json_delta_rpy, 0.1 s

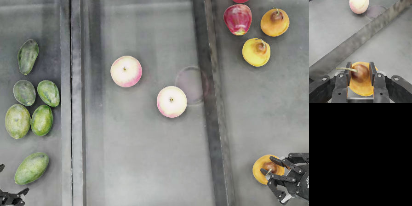R 298 -215 105, 45 57 -69, 78 -63 -1, 35. L 262 399 110, 49 -42 -76, 65 76 0, 80. Camera 110 63 1274, 28 0 -96, 1 -100 0

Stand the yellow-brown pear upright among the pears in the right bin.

{"right": {"position": {"x": -0.1, "y": 0.2, "z": -2.7}, "grip": 0.00}, "left": {"grip": 0.92}}
